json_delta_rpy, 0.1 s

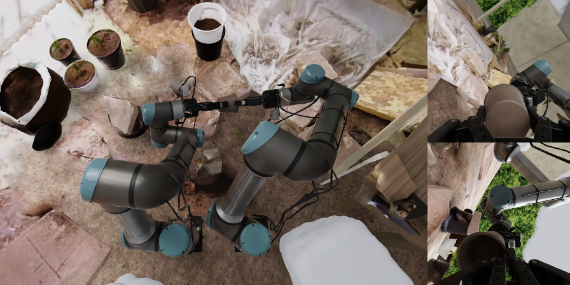R 520 -94 248, -17 98 11, -40 -17 90, 7. L 526 -37 229, 23 -94 -24, -43 -32 85, 66. Camera 80 -3 1160, 29 1 -96, -1 -100 -1

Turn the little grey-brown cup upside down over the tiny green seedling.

{"right": {"grip": 0.04}, "left": {"grip": 0.29}}
